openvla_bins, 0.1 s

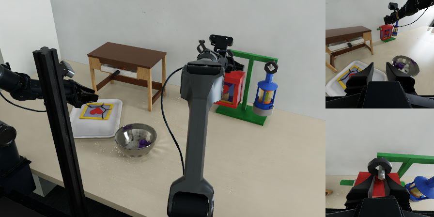R 233 -162 1166, 43 -7 90, 88 24 -40, 22. L -234 -44 1048, 81 8 58, 47 49 -73, 32. Camera 706, 0 -84 -54

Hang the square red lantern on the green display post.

128 130 129 128 128 128 0 128 128 128 128 128 128 87
